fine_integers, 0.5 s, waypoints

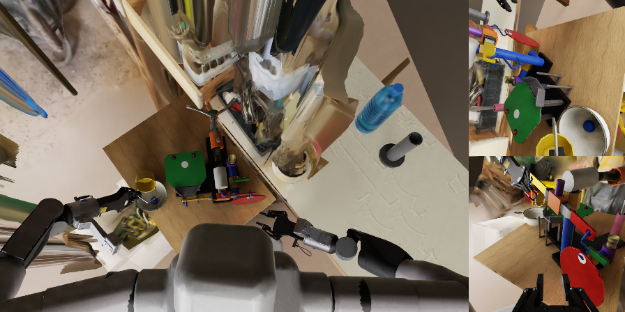R 203 -88 70, 33 91 -26, 94 -34 0, 24. L 264 296 87, 39 -67 -63, -55 38 -75, 4. Camera 46 10 1223, 30 -1 -95, 3 -100 1
20319,-8754,7036,-16896,-11751,-12877,2402,26443,29638,8669,-10858,25213,-12998,376

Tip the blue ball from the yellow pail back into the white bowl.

20266,-8820,7102,-16890,-11743,-12897,2438,24954,29846,12455,-14625,27020,-14406,0
